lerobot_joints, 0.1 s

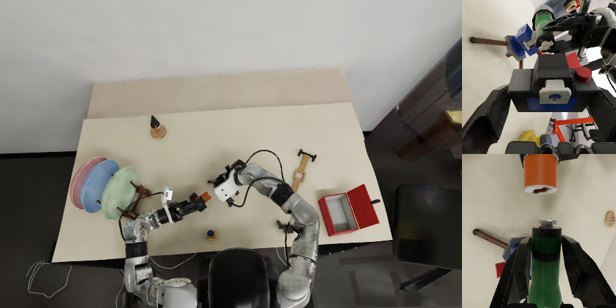R joints -84 -34 74 26 13 -8 50, 348 39 110, 15 60 -79, 66 54 53, 30. L joints -20 45 7 7 -72 67 -44, 282 117 108, 36 -92 -17, -38 -32 87, 72. Camera 29 24 1023, 43 -3 -90, -3 -100 1
{"right_j1.pos": -83.9, "right_j2.pos": -34.5, "right_j3.pos": 73.7, "right_j4.pos": 26.2, "right_j5.pos": 12.7, "right_j6.pos": -8.5, "right_j7.pos": 50.3, "right_grip.pos": 36, "left_j1.pos": -20.2, "left_j2.pos": 45.2, "left_j3.pos": 6.6, "left_j4.pos": 7.1, "left_j5.pos": -71.7, "left_j6.pos": 66.9, "left_j7.pos": -44.0, "left_grip.pos": 86}

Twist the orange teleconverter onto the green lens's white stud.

{"right_j1.pos": -83.8, "right_j2.pos": -34.5, "right_j3.pos": 73.7, "right_j4.pos": 26.2, "right_j5.pos": 12.7, "right_j6.pos": -8.5, "right_j7.pos": 50.3, "right_grip.pos": 0, "left_j1.pos": -22.6, "left_j2.pos": 44.3, "left_j3.pos": 5.8, "left_j4.pos": 8.7, "left_j5.pos": -71.4, "left_j6.pos": 67.0, "left_j7.pos": -43.0, "left_grip.pos": 36}
